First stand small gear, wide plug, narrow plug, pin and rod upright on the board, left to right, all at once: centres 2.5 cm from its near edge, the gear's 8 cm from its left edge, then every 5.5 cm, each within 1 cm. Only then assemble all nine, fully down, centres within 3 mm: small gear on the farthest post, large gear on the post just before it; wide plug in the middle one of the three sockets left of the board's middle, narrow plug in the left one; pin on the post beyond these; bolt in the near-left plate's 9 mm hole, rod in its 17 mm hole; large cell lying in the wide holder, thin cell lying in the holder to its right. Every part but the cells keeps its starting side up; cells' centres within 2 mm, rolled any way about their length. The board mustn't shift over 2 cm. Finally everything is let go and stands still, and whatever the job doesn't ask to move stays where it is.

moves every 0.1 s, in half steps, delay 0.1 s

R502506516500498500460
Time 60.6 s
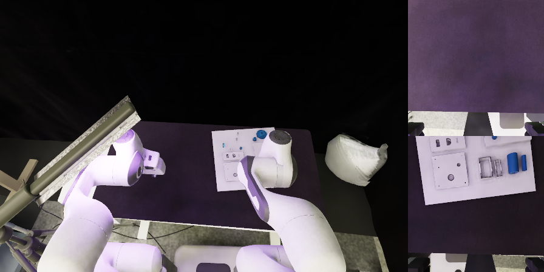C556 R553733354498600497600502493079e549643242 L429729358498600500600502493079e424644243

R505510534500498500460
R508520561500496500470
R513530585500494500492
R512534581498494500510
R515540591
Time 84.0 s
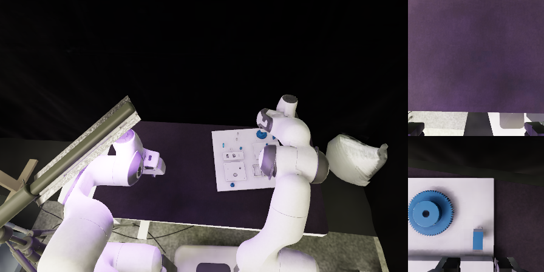C556 R595785446499600502600501506028e567679342 L429729358498600500600502493078e424644243

R499524514
R499526510
R497530508
R497528506
R497522506
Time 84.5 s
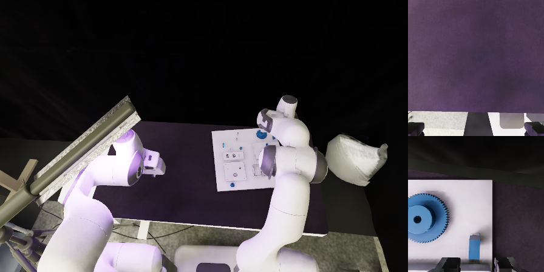C556 R595788447499600501600501506028e568682344 L429729358498600500600502493078e424644243

R497516508
R499512508
R499510508
R497510508
R497510508
R497510508
R497512506
R497512506
R497512506
R497512506
R497512506
R497510506
R499510506
R498506504
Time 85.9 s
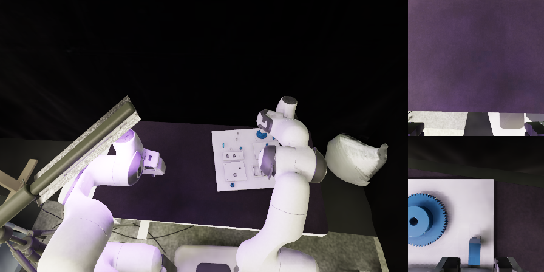C556 R595789447499600501600501506028e568683344 L429729358498600500600502493078e424644243

R498504504
hold
hold
hold
hold
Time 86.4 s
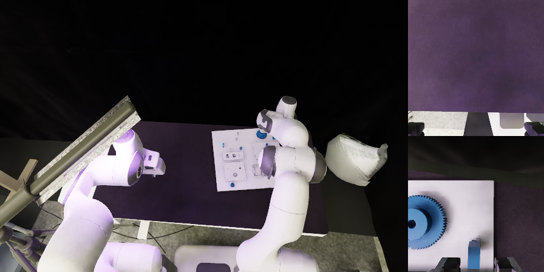C556 R595790448499600501600501506028e568684345 L429729358498600500600502493078e424644243

hold
hold
hold
hold
hold
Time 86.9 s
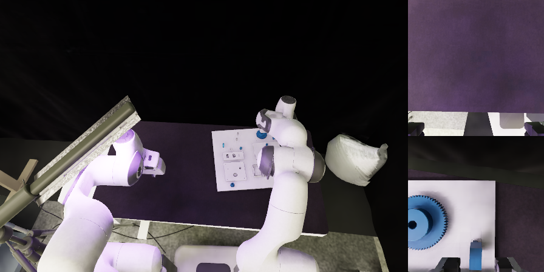C556 R595790448499600500600501506028e567685345 L429729358498600500600502493078e424644243

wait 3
R498508496502502500500
R496516496502506500500
R495524494502508500500
R496526496502508498500
R498526498502508498500
R498524500504506498500
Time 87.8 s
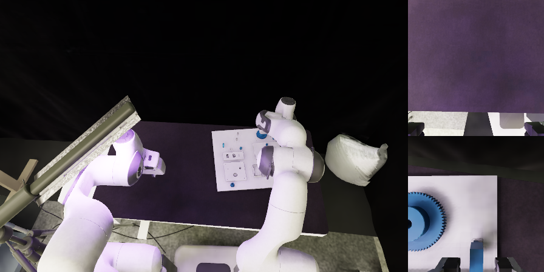C556 R595793447499600498600502505028e567686346 L429729358498600500600502493078e424644243

R498522504506506497500
R501516506506504497500
R501514506506504497500
R501512508506504497500
R501510508506504497500
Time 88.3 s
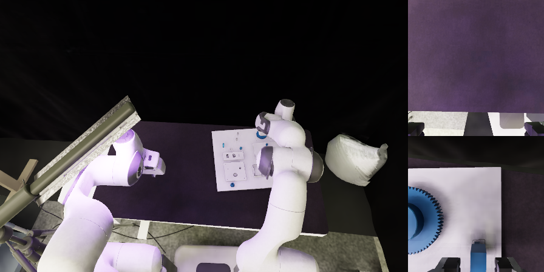C556 R594796446498600498600502504028e567687346 L429729358498600500600502493078e424644243

R501508510506504497500
R501506510506504497500
R501504510506504497500
R501504508506504497500
R501504508506504497500
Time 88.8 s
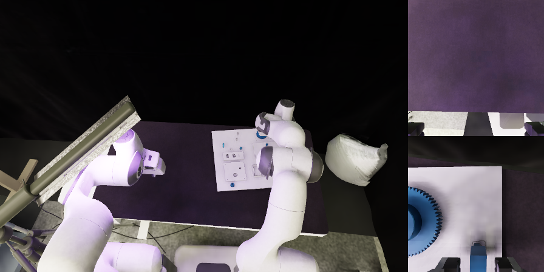C556 R594796446498600498600502504028e567688346 L429729358498600500600502493078e424644243

R501504508506504497500
R501504508506504497500
R501502508506504497500
R501502508506504497500
R501502506506504497500
R498504504506504497500
R498504504504504498500
R498504502
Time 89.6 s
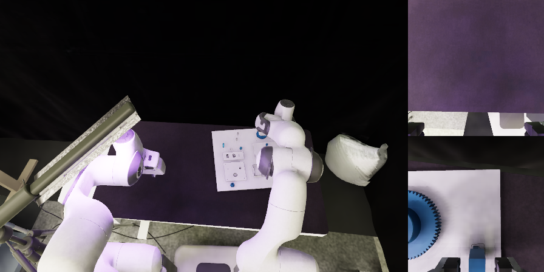C556 R595796447499600499600501504028e567688346 L429729358498600500600502493078e424644243

hold
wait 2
R500502502504502498472
R500502502504502498472
R500502500502502498487
R500502498502502498489
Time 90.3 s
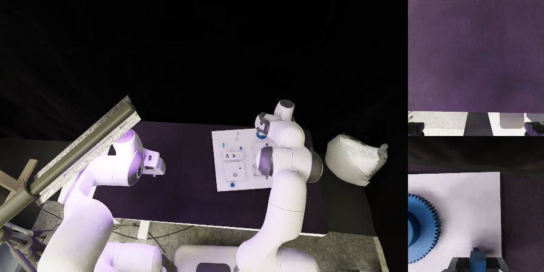C556 R594797448499600500600501503011e567688347 L429729358498600500600502493078e424644243

R500502498502500498489
R500502498502500500489
R500490496
R500480496
R500460496
R500442496
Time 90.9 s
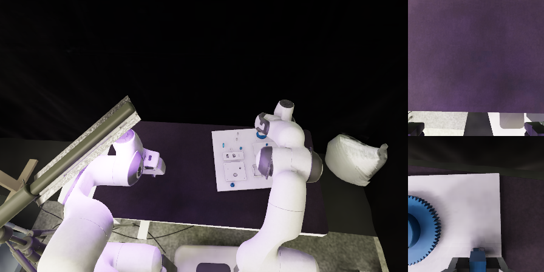C556 R594796448499600500600501503011e567688346 L429729358498600500600502493078e424644243

R499444494
R499456490
R498472482
R496484478494500501490
R496488476494500501490
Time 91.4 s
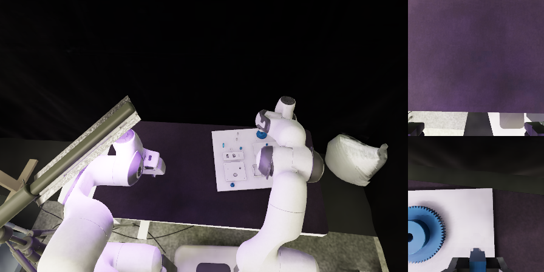C556 R595791450500600503600500502011e567686346 L429729358498600500600502493078e424644243

R496488476494500501490
R496488476494500501490
R496488476494500501490
R496488476494500501490
R496488478494500501490
R496488484
R497490490
R499494494
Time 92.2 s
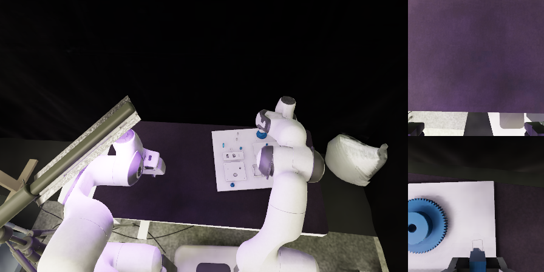C556 R595790448499600501600501502011e567684345 L429729358498600500600502493078e424644243

R499496494
R500498496
hold
hold
hold
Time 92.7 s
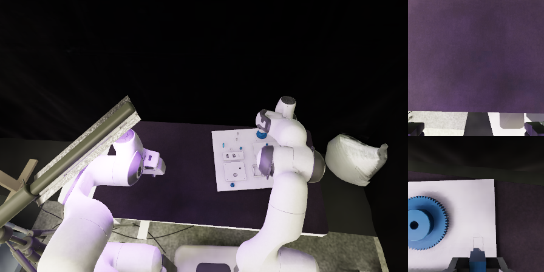C556 R594789447499600501600501502011e566682344 L429729358498600500600502493078e424644243

R498480496
R495462492
R479446470
R462436445
R448450425
R441466411
R440482407502498498490
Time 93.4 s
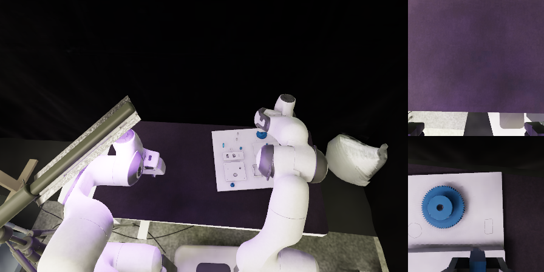C556 R588781440498600499600502502011e564674339 L429729358498600500600502493078e424644243

R457492428
R459498430506496495490
R457498430506498495490
R450498425506498497490
R460496442506498497490
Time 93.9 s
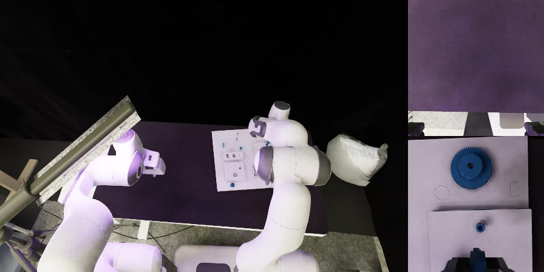C556 R579781426498600497600502503011e560663332 L429729358498600500600502493078e424644243

R458494442508498497490
R456492440508498497490
R449494431508498497490
R456494446508496497490
R454494444508496497490
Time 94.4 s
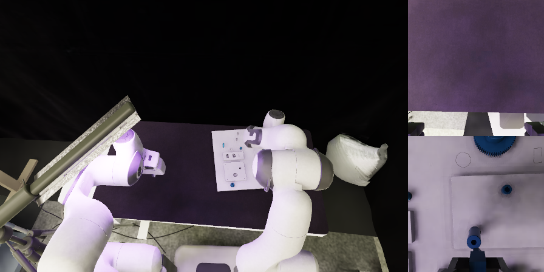C556 R572781415498600497600502503011e557657325 L429729358498600500600502493078e424644243

R452492443508498497490
R445494435508498497490
R455492450510498497490
R453492448510496497490
R452490444510496497490
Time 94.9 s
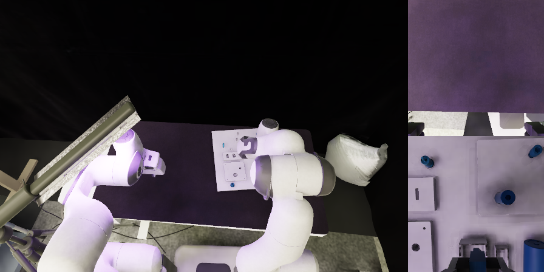C556 R562781402499600497600501503011e553651318 L429729358498600500600502493078e424644243

R445492437508498499490
R455492452508498499490
R453492450508498499490
R453490448510498499490
R446492441510498499490
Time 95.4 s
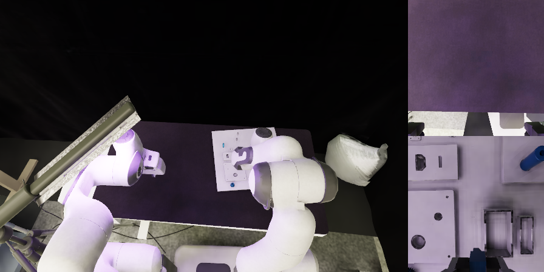C556 R554781389499600496600501504011e551646311 L429729358498600500600502493078e424644243

R455492454510496497490
R455504454510496497490
R455518456510496499490
R453530454508498499490
R463526470508498499490
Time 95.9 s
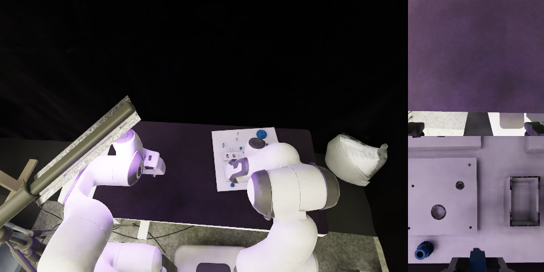C556 R546783377499600497600501504011e549644306 L429729358498600500600502493078e424644243

R473532487508498499490
R482536504508498499490
R487542513508498501490
R490546517508496501490
R488546519508496501490
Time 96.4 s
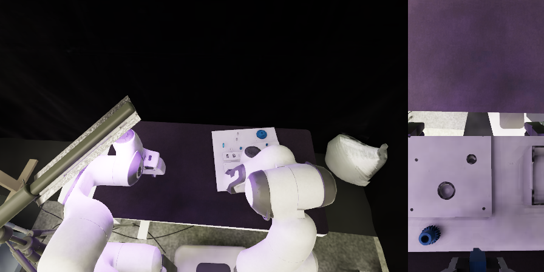C556 R543788372500600498600500504011e548645307 L429729358498600500600502493078e424644243

R488538521506496501490
R490534523506498499490
R490530525506498499490
R491530529508498501490
R491532529508498501490
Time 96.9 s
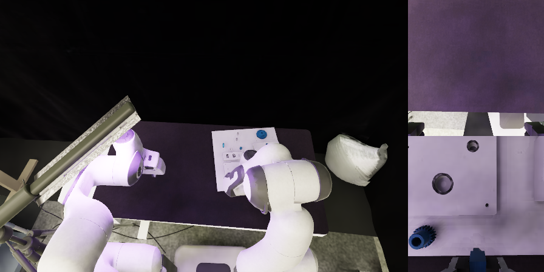C556 R543793371500600497600500504011e547647312 L429729358498600500600502493078e424644243

R493532529506498501490
R493528529506498501490
R493522531506498501490
R493516533506498501490
R493514535506498501490
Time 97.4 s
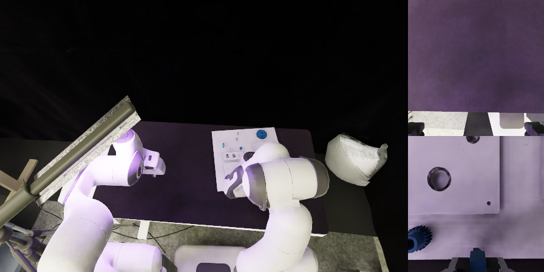C556 R543795370500600497600500504011e547648314 L429729358498600500600502493078e424644243

R493512535506498501490
R493512535506498501490
R493512535506498501490
R493512535506498501490
R493514535506498501490
R493514529506498499490
R494512521
R497510512
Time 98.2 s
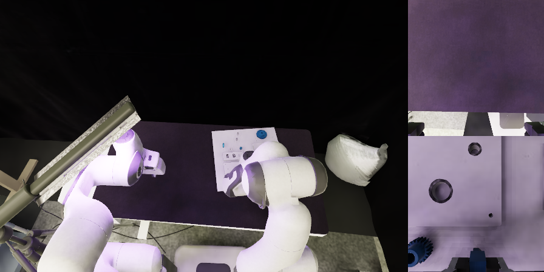C556 R542796374500600499600500505011e547649315 L429729358498600500600502493078e424644243

R497506510
R497504510
R497504510
R497504508
R499504506
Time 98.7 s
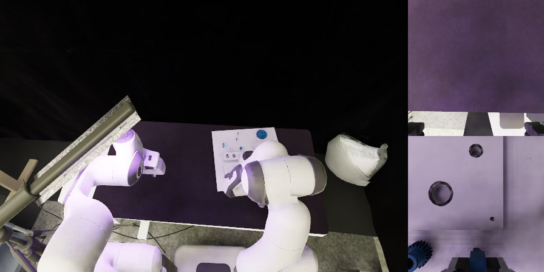C556 R542796374500600500600500505011e547650316 L429729358498600500600502493078e424644243

R499504506
R499502506
R499502506
R499502506
R498502504
R498502504
R500502504
R500502504
R500502504
R500502504
R500502504
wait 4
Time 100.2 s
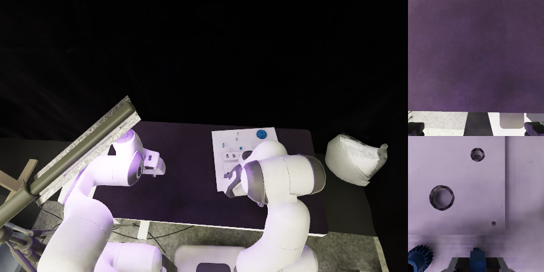C556 R542797375500600501600500505011e547650317 L429729358498600500600502493078e424644243

R500500500500500500514
R500500498500500500514
R500500498500500500514
hold
hold
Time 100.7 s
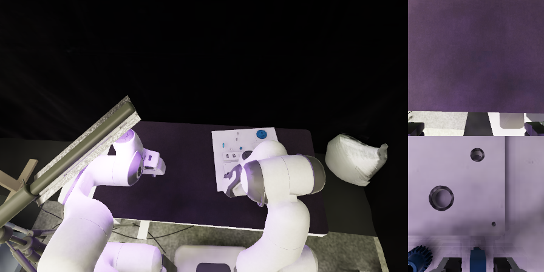C556 R542797375500600501600500505026e547650317 L429729358498600500600502493078e424644243

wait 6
R500484498
R500468498
R497440510
R492414521
R482416544
R474428563
R467448574496502500500
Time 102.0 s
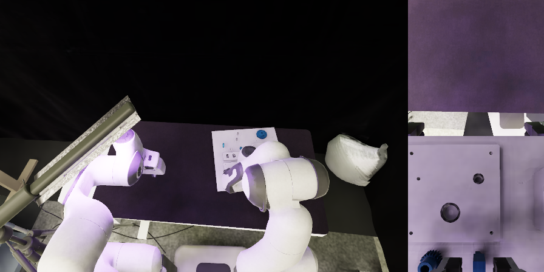C556 R540788381500600503600500505025e546648313 L429729358498600500600502493078e424644243

R464468580494504501500
R462484586494504501500
R463496590492504501500
R461504594492504501500
R461508596492504501500
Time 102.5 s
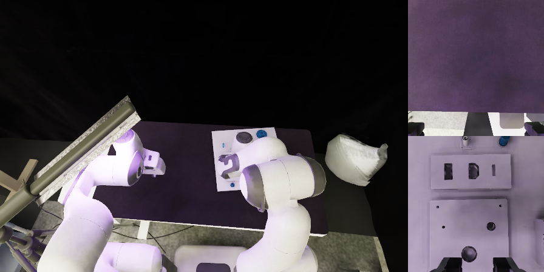C556 R535783396500600504600500503025e545649315 L429729358498600500600502493078e424644243

R460506599492504501500
R460506599492504501500
R458504601492504501500
R460502601492502501500
R458502601492502501500
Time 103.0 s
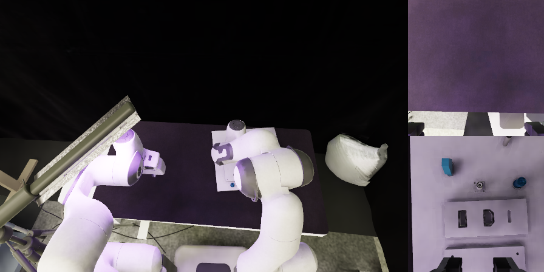C556 R528784413500600504600500501025e542656325 L429729358498600500600502493078e424644243

R460502601492504501500
R461504594494504503500
R471504571494502503500
R474508561494502503500
R477508551492502503500
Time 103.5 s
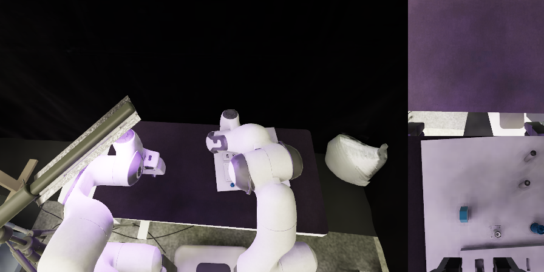C556 R523785428500600504600500500025e540664333 L429729358498600500600502493078e424644243

R479506546492504503500
R478504540492504503500
R481502534492502503500
R484500524494502503500
R487502515494502503500
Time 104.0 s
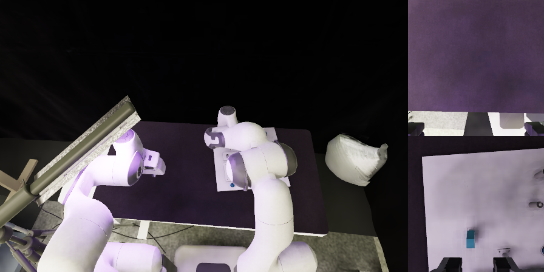C556 R521787434501600503600499498025e538669337 L429729358498600500600502493078e424644243

R491504509494502503500
R492508505494500503500
R492510505494500503500
R492508505494500503500
R492502505
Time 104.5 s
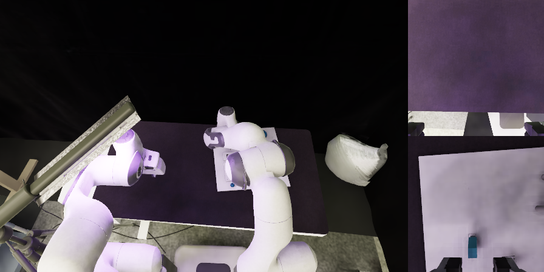C556 R521791435501600502600499498025e538672338 L429729358498600500600502493078e424644243

R493496507
R493490507
R492488505
R492488505
R492490503
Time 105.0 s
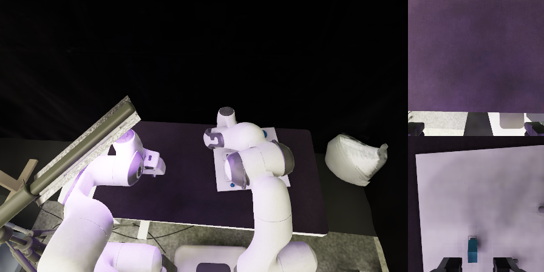C556 R521791435501600502600499498025e538673339 L429729358498600500600502493078e424644243

R492490503
R492490503
R492490503
R492490503
R494490503
R496492500
R498496500
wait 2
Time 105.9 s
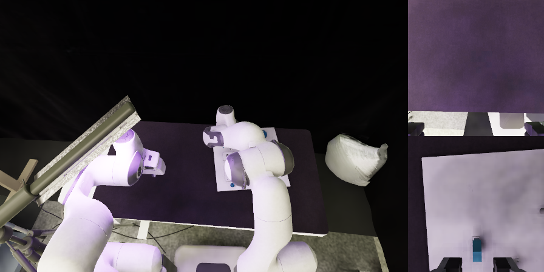C556 R520790436501600501600499498025e538673339 L429729358498600500600502493078e424644243

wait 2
R502508500
R500516502498498502500
R500524502
R498526502
R498526504
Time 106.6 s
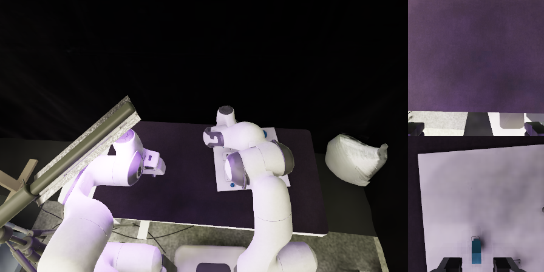C556 R520792435500600500600500498025e538674340 L429729358498600500600502493078e424644243

R498524504
R501522506
R501516506
R501512506504496502500
R499510506504496502500
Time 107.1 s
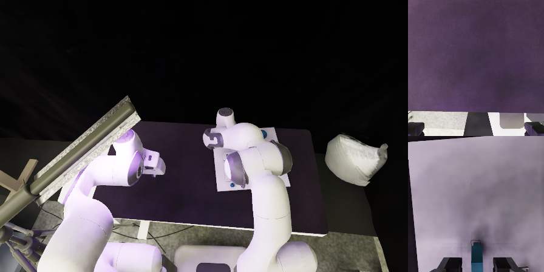C556 R520796435500600498600499498025e538676341 L429729358498600500600502493078e424644243

R499508506504496502500
R499506508506496501500
R501504508506496501500
R501502508506496501500
R501502508506496501500
R501502508506496501500
R501502508506496501500
R501502506506496501500
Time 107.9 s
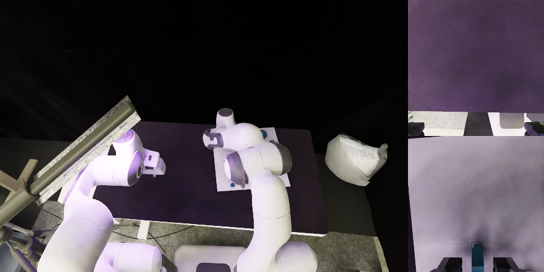C556 R520797435500600498600500498025e538677342 L429729358498600500600502493078e424644243

R501502506504496502500
hold
hold
hold
hold
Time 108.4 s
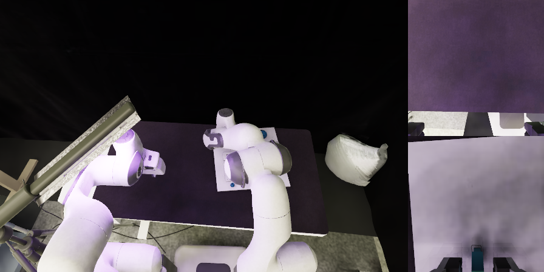C556 R520797436500600500600500499025e538677342 L429729358498600500600502493078e424644243

R500502500502500502475
R500502500502500502475
R500502498500500500490
R500502496500500500492
R500502496500500500492
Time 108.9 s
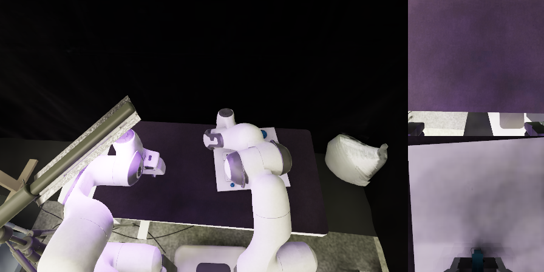C556 R520797436500600501600500499008e538677342 L429729358498600500600502493078e424644243

R500502496500500500492
R500490496
R500480496
R500460496
R500442496
R499444492
R501454488
R502470482
R504482478494500499492
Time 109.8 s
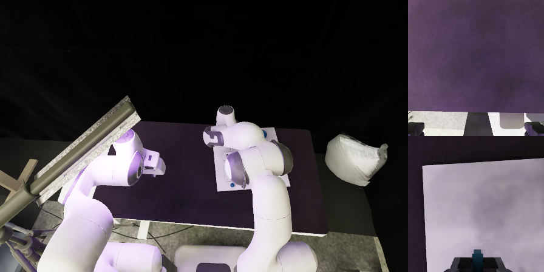C556 R519792439499600504600501500008e538675341 L429729358498600500600502493078e424644243

R504486476492500499492
R504486476492500499492
R504486476492500499492
R504486476494500499492
R504486478494500499492
